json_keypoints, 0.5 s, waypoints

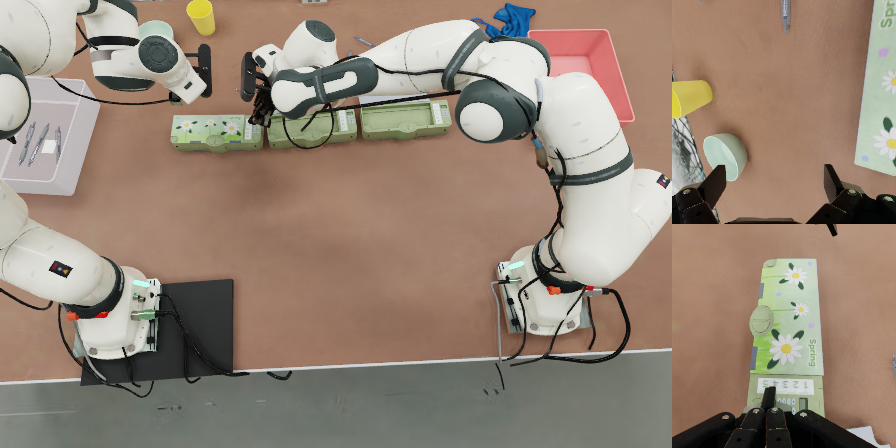R 441 186 101, -2 55 -83, 100 1 -2, 0. L 558 382 145, 52 20 -83, -85 8 -52, 88. Camera -247 -3 1105, 35 -2 -94, -5 -100 0
{"right": {"points": [443.7, 119.7, 200.5, 430.7, 186.1, 100.8, 450.9, 186.2, 100.3]}, "left": {"points": [495.2, 357.4, 244.0, 511.7, 386.1, 116.6, 604.0, 377.7, 172.7]}}

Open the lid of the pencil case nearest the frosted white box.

{"right": {"points": [381.1, 137.9, 173.5, 373.8, 202.5, 72.1, 394.0, 201.5, 72.1]}, "left": {"points": [410.5, 353.9, 226.0, 437.3, 367.9, 97.8, 525.2, 364.9, 162.1]}}
